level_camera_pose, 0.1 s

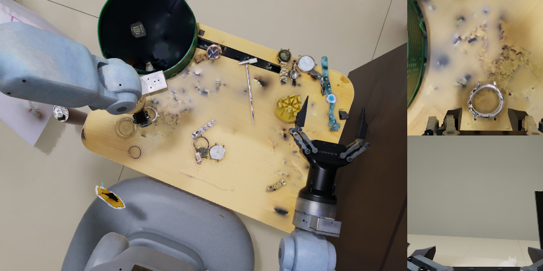R 251 706 96, 19 -3 98, 98 -1 -19, 103. L -150 1006 109, 3 100 -5, 31 -6 -95, 54. Camera 1056, 1 100 4, 100 -1 0
R563676274519497598598499481103 L462752277503600495531494405054

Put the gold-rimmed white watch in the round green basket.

L465751276503600496535495406055
